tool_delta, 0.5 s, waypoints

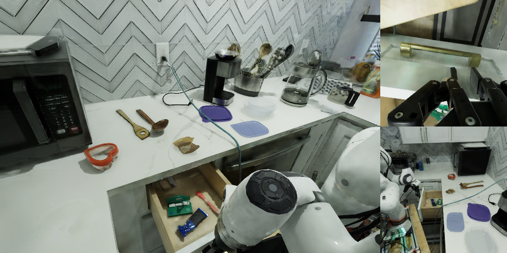R 108 553 249, -7 98 20, -81 6 -58, 26. Camera 468, 3 54 84, 100 -5 0

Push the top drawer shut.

R424493518498490501501
